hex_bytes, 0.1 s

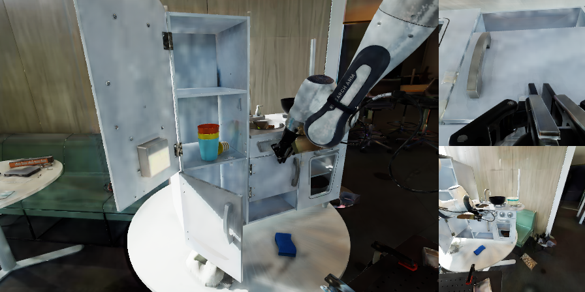R 229 329 801, -14 88 46, -95 0 -30, 13. Camera 218, -1 31 95, 100 3 0

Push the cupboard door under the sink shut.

82D7B975A80584682895A
